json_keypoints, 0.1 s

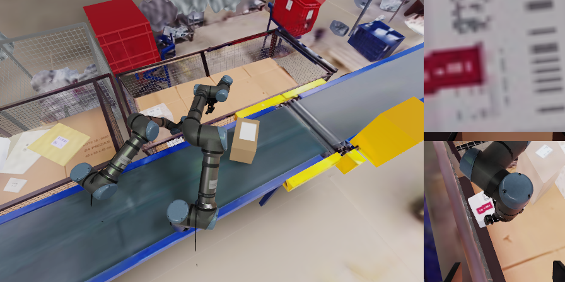R 766 -153 503, -23 44 -87, 89 47 0, 88. L 679 37 57, -13 8 -99, 67 74 -3, 88. Camera -150 -550 1628, 50 19 -85, 35 -94 0
{"right": {"points": [793.9, -205.6, 607.1, 718.4, -177.9, 503.1, 813.6, -127.9, 502.9]}, "left": {"points": [694.9, 27.8, 176.1, 715.5, 76.7, 55.7, 643.3, -3.0, 59.1]}}

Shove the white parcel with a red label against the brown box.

{"left": {"points": [643.2, 76.9, 177.0, 659.1, 129.5, 57.5, 586.8, 49.8, 61.3]}}
